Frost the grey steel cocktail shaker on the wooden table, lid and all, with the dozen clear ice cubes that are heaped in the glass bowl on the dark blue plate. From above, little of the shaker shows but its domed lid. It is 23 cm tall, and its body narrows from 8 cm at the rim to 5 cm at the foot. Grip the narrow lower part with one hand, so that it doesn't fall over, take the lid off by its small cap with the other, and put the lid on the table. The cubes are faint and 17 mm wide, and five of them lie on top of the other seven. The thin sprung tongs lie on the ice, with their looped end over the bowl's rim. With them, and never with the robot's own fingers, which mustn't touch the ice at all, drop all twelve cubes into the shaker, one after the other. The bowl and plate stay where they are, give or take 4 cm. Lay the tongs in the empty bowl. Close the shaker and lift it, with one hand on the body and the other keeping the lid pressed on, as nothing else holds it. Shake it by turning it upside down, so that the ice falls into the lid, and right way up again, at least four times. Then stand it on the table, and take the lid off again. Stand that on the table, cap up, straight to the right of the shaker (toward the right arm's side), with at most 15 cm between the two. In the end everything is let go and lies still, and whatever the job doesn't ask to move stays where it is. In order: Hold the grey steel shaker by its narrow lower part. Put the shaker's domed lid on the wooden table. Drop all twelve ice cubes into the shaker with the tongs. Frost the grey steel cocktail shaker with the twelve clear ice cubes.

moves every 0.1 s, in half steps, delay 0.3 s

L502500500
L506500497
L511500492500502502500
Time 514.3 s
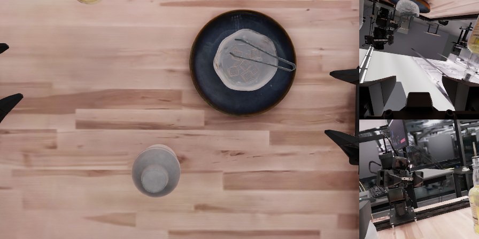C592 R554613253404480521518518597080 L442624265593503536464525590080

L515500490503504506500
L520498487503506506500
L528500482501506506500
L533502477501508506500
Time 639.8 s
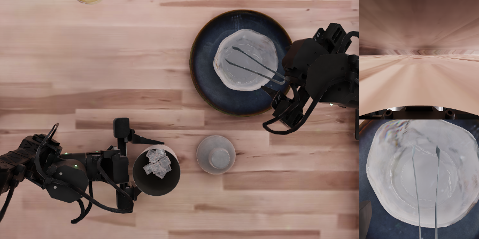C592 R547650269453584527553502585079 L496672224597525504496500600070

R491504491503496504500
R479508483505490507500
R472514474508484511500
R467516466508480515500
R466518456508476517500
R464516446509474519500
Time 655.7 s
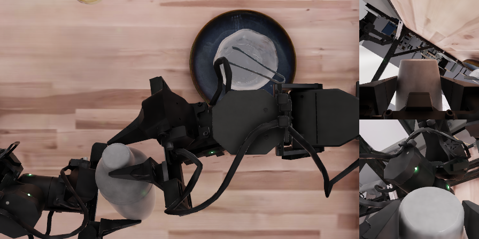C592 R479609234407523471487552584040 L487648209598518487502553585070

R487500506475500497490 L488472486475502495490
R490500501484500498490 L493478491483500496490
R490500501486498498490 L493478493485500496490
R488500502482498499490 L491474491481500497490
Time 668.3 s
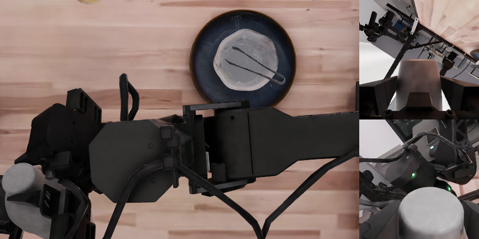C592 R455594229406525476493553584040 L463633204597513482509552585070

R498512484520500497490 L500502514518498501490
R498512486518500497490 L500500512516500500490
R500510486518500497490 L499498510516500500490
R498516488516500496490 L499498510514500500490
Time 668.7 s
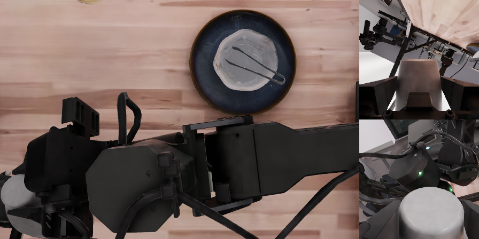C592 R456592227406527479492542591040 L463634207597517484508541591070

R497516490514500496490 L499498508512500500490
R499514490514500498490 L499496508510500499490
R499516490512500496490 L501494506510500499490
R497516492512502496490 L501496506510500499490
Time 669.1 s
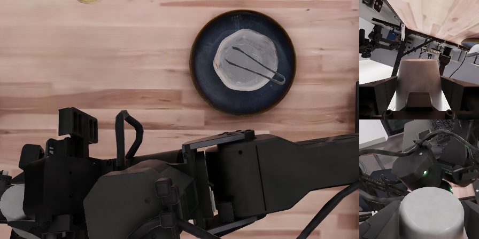C592 R456591224406529482491531595040 L462636210597519487507530595070

R497516492510502497490 L501496506508500499490
R499516492512500496490 L501496506508500499490
R497518494508500497490 L500496502
R497518494508500497490 L500494502504500499490
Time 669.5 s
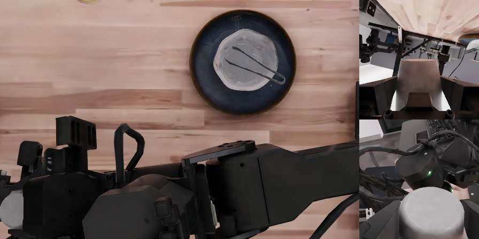C592 R456591222406529484491523597040 L462636211597521488507522597070

R497518494510500497490 L499494504506500501490
R497516492510500497490 L499496506508500501490
R497518492510500497490 L501496506508500499490
R499516492510502497490 L501494506508500499490
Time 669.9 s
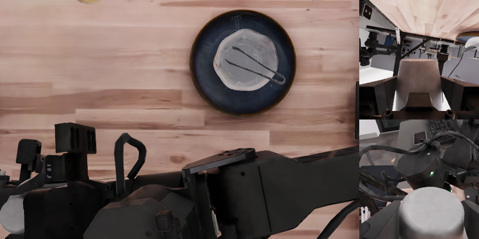C592 R456591221406529485491519598040 L462636212597521489507518598070

R499516494512502496490 L501496506510500499490
R497518494512500496490 L501494504508500499490
R498516498506500497490 L500494500
R496518501 L500494498
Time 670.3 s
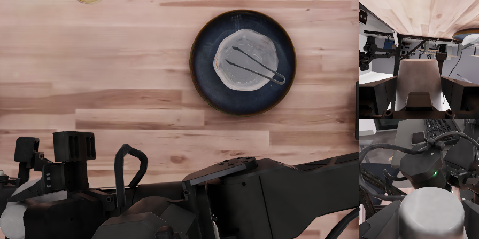C592 R456590220405530487490511599040 L462637214597523491506510599070

R496520499 L502492498
R496518501 L502492498
R498518500 L502496498
R498514500 L500496498
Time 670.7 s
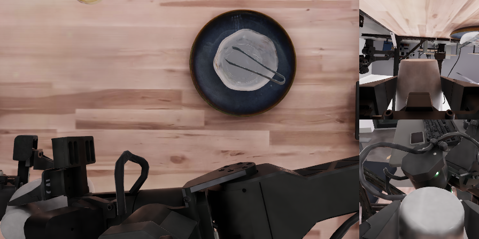C592 R456590219405530488490508599040 L462637215597524493506507600070

R498514500
R498510500
R498508500
R500506500
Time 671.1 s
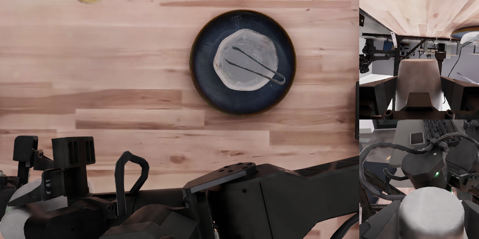C592 R456590219405529488490508599040 L462637215597524492506507600070

R500504500
R500506500
hold
hold
R497502510488500498490 L503498490486502498490
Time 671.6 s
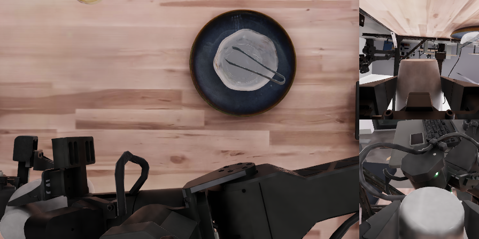C592 R456590219405529488490508599040 L462637215597524492506507600070

R497504519473500496490 L503494479471502498490
R497506525465500497490 L503494475465502497490
R497510523467498497490 L503494475467500497490
R497514521467498497490 L501494476467502497490
R499510518467498497490 L501490476467502497490
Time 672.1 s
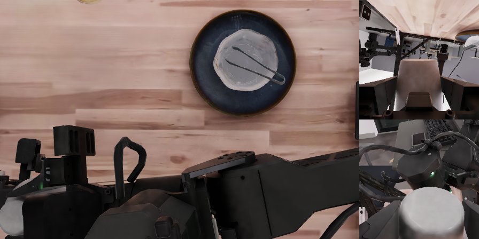C592 R456591222405529486491519598040 L462636212597522489507519598070

R499516518467498495490 L501490476467502497490
R499514518467498497490 L503488477467500497490
R498516516465498497490 L503486477465500497490
R498514514465498497490 L501484480465500497490
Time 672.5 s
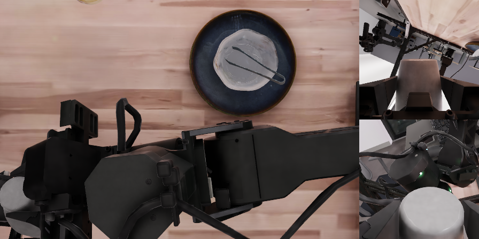C592 R455592227406527479492542590040 L462634207597516483508541591070

R500518514467498497490 L501484482467502497490
R500518512467498497490 L501484482467502497490
R500520512467498497490 L502482484467500499490
R499518508467498497490 L500480484467500499490
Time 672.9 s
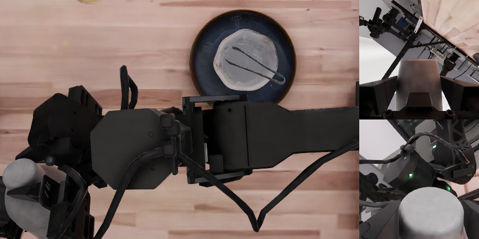C592 R455595231406523474493562578040 L463631202597510480510562578070

R499520508467498497490 L500482486467500499490
R499522508465498499490 L500480488467502497490
R501524506465498499490 L500480488467502497490
R501524504467498497490 L501480490467502499490
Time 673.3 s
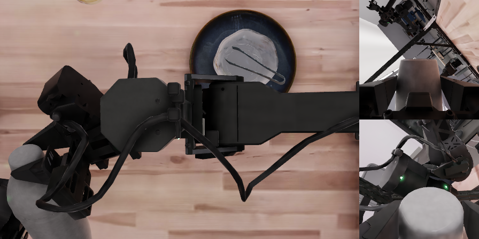C592 R455599235407519469496579562040 L463627198598503478511578562070

R500520502467498499490 L501478492467500499490
R500522500467498499490 L499478494467500499490
R500522500465496499490 L499476494467500497490
R500520500465496499490 L500478498467500499490
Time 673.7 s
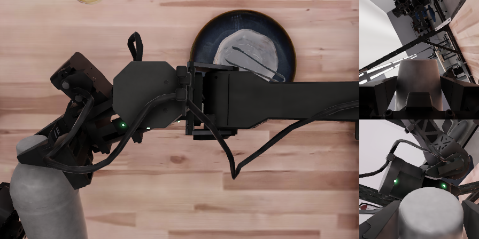C592 R455604238407513467498591541040 L463622196597496477513590542070

R501524496467498499490 L500478500467500499490
R501524494467498499490 L500478500467500499490
R501522494465498499490 L500478500467500499490
R501518494466498501490 L501478504467500499490
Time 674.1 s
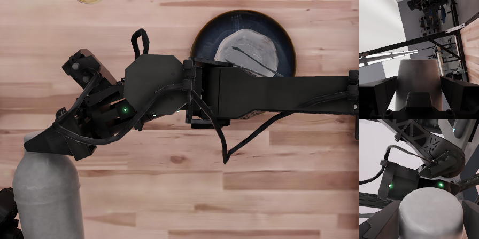C592 R454609239407506465500598518040 L463616194597489478515597519070

R501522492468498500490 L501478506467500499490
R501520490468498500490 L501478506467500499490
R500518488468498500490 L501480508470500500490
R502518486465498499490 L499480508470500500490
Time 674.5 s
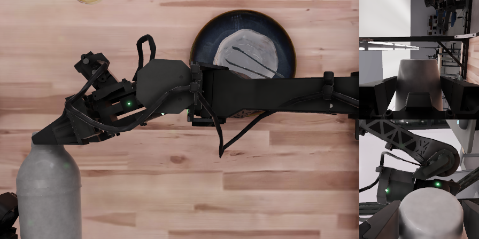C592 R455614240406499465501600494040 L463611194597483481517599495070

R502516486466498501490 L499480510468500500490
R502518484466498501490 L500482512467500499490
R502516484468498500490 L500482514467500499490
R501512482468498500490 L500484514470500500490
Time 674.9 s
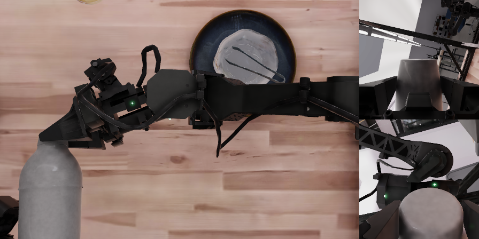C592 R455619239406493466502597474040 L463606195596479484517595476070

R501512482466498501490 L500484514470502500490
R501510480466498503490 L500484516470502500490
R503508477466498503490 L501486518468500500490
R503508477468498502490 L501486518468500500490
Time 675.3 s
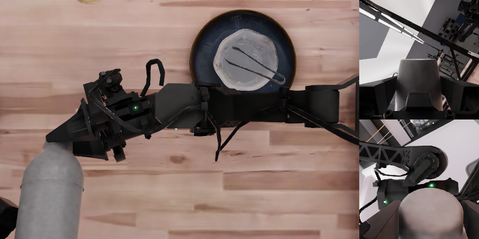C592 R455625237406486470504586450040 L463600198596474490518585451070

R503508477468498502490 L499488518470500500490
R503504477468498502490 L499490518470500500490
R502498484480498503490 L500498512482500501490
R502496484482498503490 L500498512484500500490
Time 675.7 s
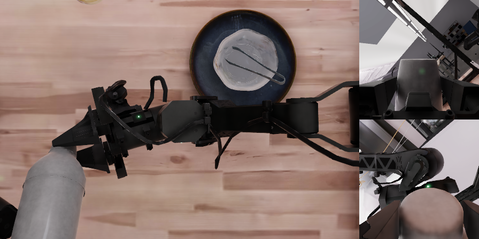C592 R455629233405480475504572431040 L462596201596472496518571432070

R502496484478498503490 L500498514482502501490
R501496482478498503490 L500496512480502501490
R501494482480498503490 L502498512484500500490
R502494484482500503490 L502500512484500500490
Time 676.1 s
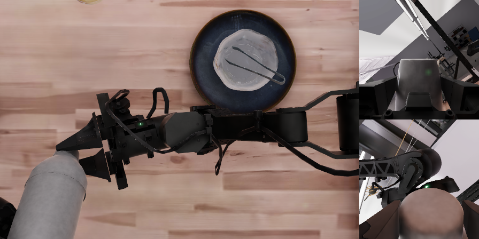C592 R455632231405477478504560420040 L462594204596471501519559421070

R502492486482500504490 L500500512484500500490
R500490486484498504490 L499502510488502502490
R500488488486498504490 L501502508490502501490
R500488488486498504490 L501504508490500501490
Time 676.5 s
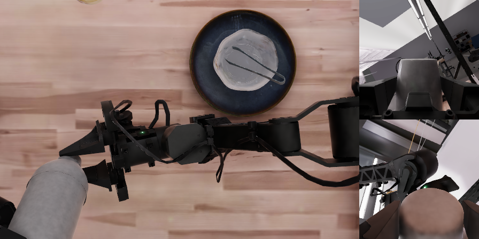C592 R456634228405475482504548413040 L462592207596471505519547414070

R500488488488500504490 L501504508490500501490
R500488488488500504490 L501504506490500501490
R501488490490500503490 L501504506492500501490
R503488490490498503490 L501504506494502501490
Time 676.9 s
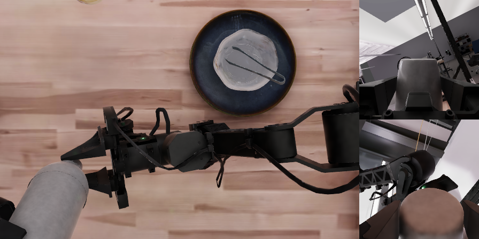C592 R456634226405474484504541409040 L462592209596471507518540410070

R501486494492500503490 L500504502
R501486492492500503490 L500508502496500503490
R501486492493500505490 L501508504494500503490
R501488492491498505490 L501504506492500501490
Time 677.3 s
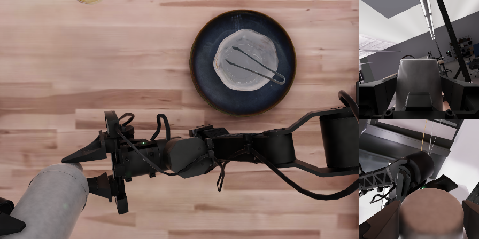C592 R456635225405473487504534406040 L462591211595472509519532407070

R500486488488498504490 L501506506492500501490
R501484490488500504490 L501504508492500501490
R501484490490500503490 L501504506490502501490
R501486490490498503490 L503506506492502503490
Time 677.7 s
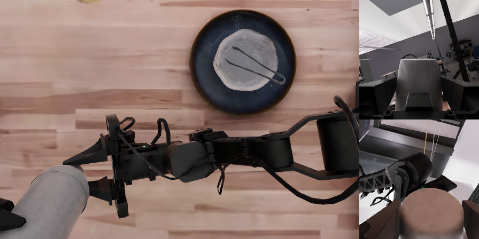C592 R456636223405473488504529404040 L462591212595472511518527406070

R501484496495500505490 L502506502
R502482498 L502506500
R500484498 L500508498
R500484498 L500506498
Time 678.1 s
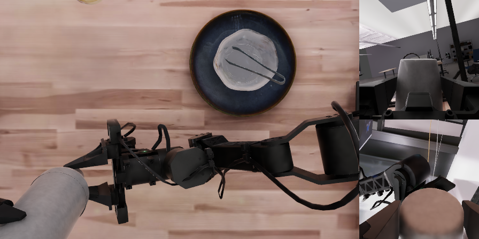C592 R456636222404473490504522403040 L462590213596473512518521404070

R500484500 L502508498
R502488498 L502508498
R500490498 L502506498
R500492500 L500506498
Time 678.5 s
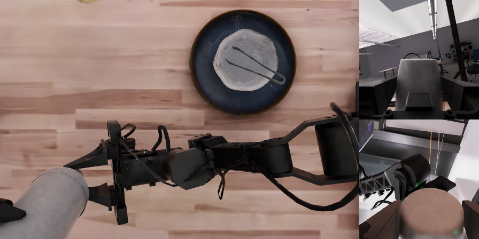C592 R456636222404472491503522402040 L462590214596473512518520404070

R500492500 L500504500
R500494500
hold
hold
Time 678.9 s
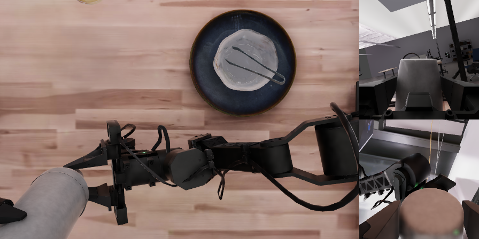C592 R456636222404472490503522402040 L462590213596473511517521404070

R499496510512500500490 L501504490514498500490
R501492520527500502490 L501508480528498500490
R501492522535500501490 L501508476535498501490
R499492522535500501490 L501510476535498501490
R499490518535500501490 L503510475535498501490
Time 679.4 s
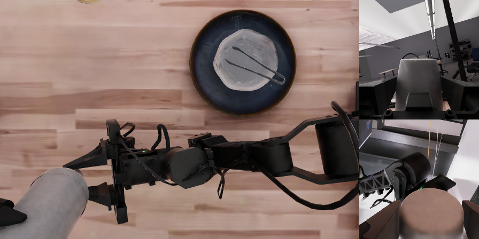C592 R456635223405472489504527404040 L462591212596473510518526405070

R499488520535500501490 L503512477535498501490
R501488518534500499490 L501512478535498501490
R501486518535498501490 L501516478535498501490
R500486514535498501490 L501516482533498501490
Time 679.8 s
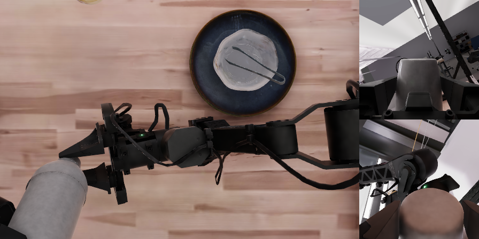C592 R455634228405474483503546411040 L462592207596471505518546413070

R500486514535500501490 L501516482533498501490
R500484512534500499490 L503516481535500501490
R499484510534498499490 L504518483535498501490
R499482510535498501490 L502520486533498501490
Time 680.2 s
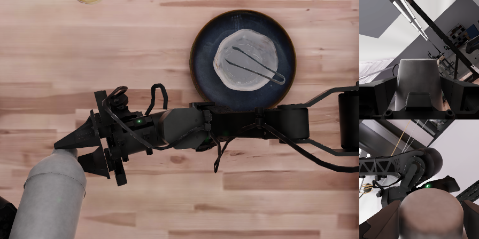C592 R455630233405479476504568427040 L462596202596472498518568429070

R501482508535498501490 L502522486533498501490
R501482506533500501490 L502520488535498501490
R501480506535498501490 L502520488535498501490
R500480502535498501490 L501522490533498501490
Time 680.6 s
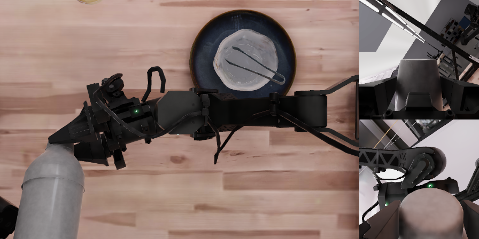C592 R455626236406485471504583445040 L463600198596474492518583446070

R500480502534498499490 L501524492533498501490
R500482498534498499490 L501522494533498501490
R500482500534498499490 L503522495535498501490
R500480498533498501490 L503524495535498501490
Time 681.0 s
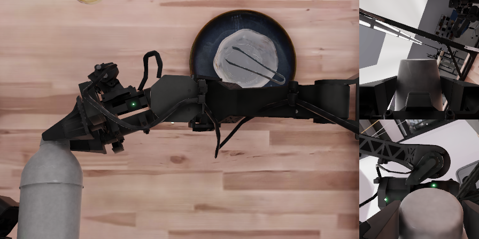C592 R454621239406491467503594466040 L463605196596477486517593468070

R501482494533498501490 L502522498533498501490
R501484492534498499490 L500522500533498501490
R501482492534498499490 L502522500533498501490
R501484492534498499490 L502522502533498501490
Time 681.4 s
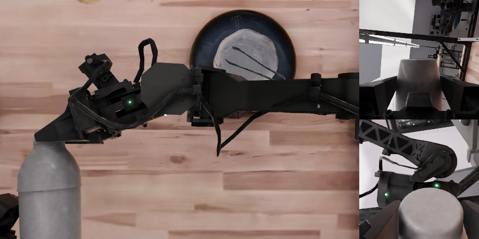C592 R454616240406497466502599486040 L463609194597482483516598488070

R500484488534498499490 L503522504533498501490
R500484488534498499490 L501522506533498501490
R502484486532498500490 L501520506533500501490
R502488486532498500490 L501520508533498501490
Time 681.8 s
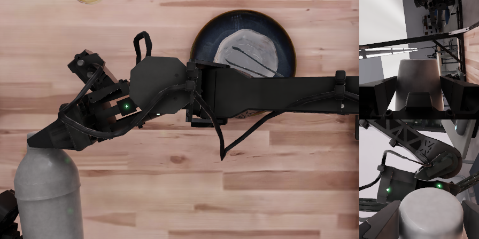C592 R454611240406504465500599510040 L463615194597488480515598511070

R502486484532496500490 L501520510532498500490
R501488482534498499490 L500520512533498501490
R502490484534498499490 L500518512533498501490
R501490480532498500490 L500516514533498501490
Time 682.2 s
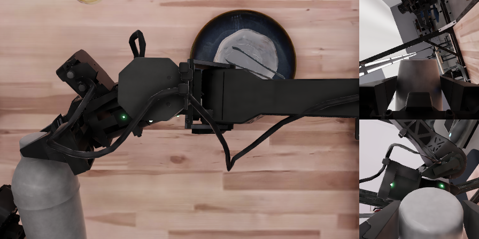C592 R454606239407510466499594533040 L463620195597495477513593534070

R501492480532498500490 L500516516533498501490
R501494478532498500490 L500514516531498502490
R501494478534498499490 L501514518533498501490
R501496478534500499490 L501512518532498500490
